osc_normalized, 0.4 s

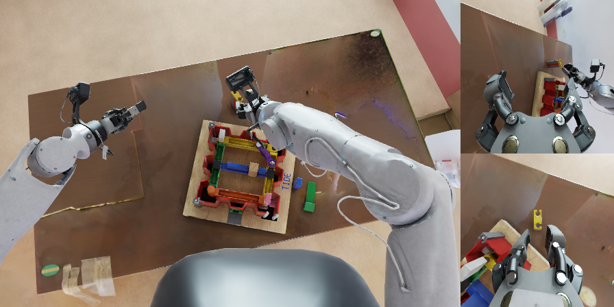R 612 -7 104, 57 41 -71, 58 -82 0, 32. L 542 290 171, 70 -50 -51, 4 -69 73, 107. Camera 190 16 1005, 28 1 -96, 4 -100 0

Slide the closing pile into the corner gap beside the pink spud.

[0.061, 0.043, -0.066, 0.000, 0.000, 0.000, 0.45, 0.000, 0.000, 0.000, 0.000, 0.000, 0.000, -0.80]
